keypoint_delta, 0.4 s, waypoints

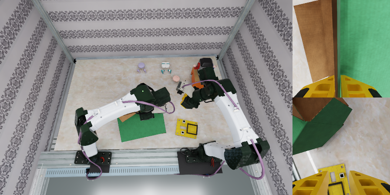R 178 714 380, -51 84 19, 41 4 91, 24. L -16 744 336, -5 97 25, 17 26 -95, 3. Camera 956, -1 87 49, 100 1 0

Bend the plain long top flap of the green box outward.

R485497495503504501512501512 L507524415527494523535494514
